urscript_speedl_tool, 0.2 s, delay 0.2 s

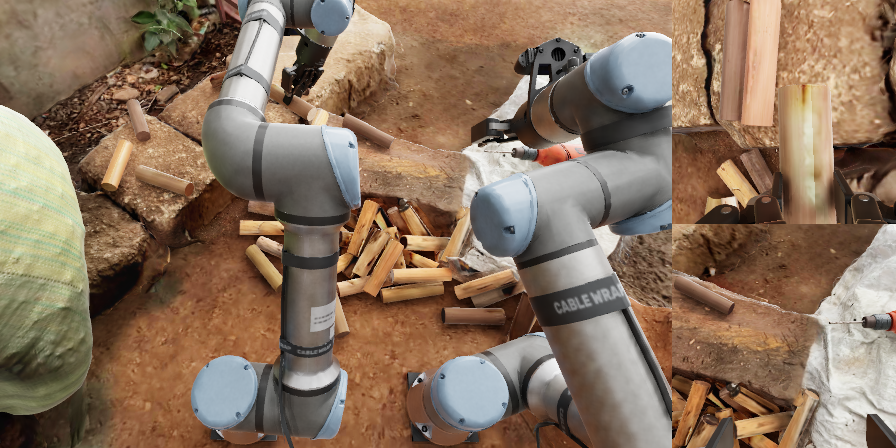R 295 524 472, 1 87 50, 100 -1 -1, 88. L -112 725 798, -43 88 -21, 57 45 69, 36. Camera 964, 0 86 50, 100 0 0

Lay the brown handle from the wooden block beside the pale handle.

speedl(in_tool([0.000, 0.000, 0.000, 0.00, 0.00, 0.00]), a=5) # right
rq_move(0) # right
speedl(in_tool([0.035, 0.000, 0.038, -0.02, 0.00, -0.01]), a=5) # left
rq_move(255) # left
